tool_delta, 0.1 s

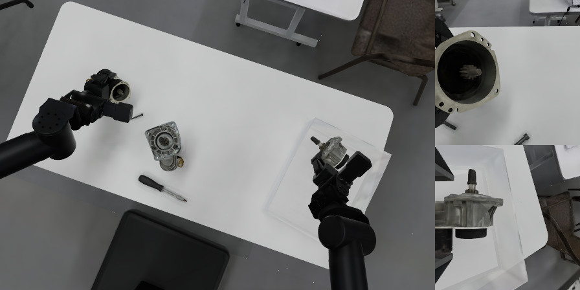R 340 1045 43, 33 83 45, 78 3 -63, 88. L -339 1071 302, 17 80 58, -22 60 -77, 63. Camera 1156, 0 99 10, 100 0 0

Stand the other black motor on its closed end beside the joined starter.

R500500500500500500501 L495495487504497475459
